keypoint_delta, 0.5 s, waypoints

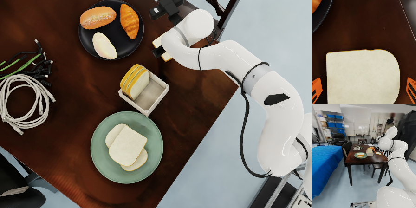R 59 1421 599, -17 95 25, 84 0 55, 142. Camera 1429, 0 97 25, 100 0 0

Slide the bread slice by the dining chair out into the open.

R498508501521500515479498489
